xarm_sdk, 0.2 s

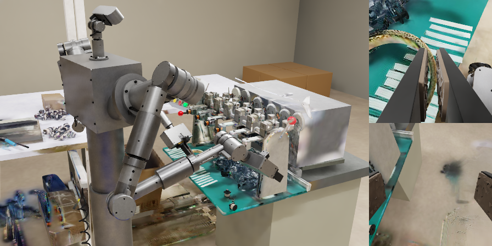R 370 -455 228, 78 -2 -62, -1 -100 2, 78. L 414 67 89, 20 -72 -66, -96 -28 1, 6. Camera -563 -1214 843, 55 76 -34, 81 -59 0
right.set_servo_cartesian([370.0, -454.8, 228.0, 177.8, -51.4, 1.1])
right.set_gripper_position(850)
left.set_servo_cartesian([414.2, 67.3, 88.7, 179.4, -48.8, -73.4])
left.set_gripper_position(65)

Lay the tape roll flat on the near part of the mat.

right.set_servo_cartesian([370.0, -454.8, 227.9, 177.8, -51.3, 1.2])
left.set_servo_cartesian([374.8, 51.0, 99.1, 179.5, -50.1, -82.5])
left.set_gripper_position(0)
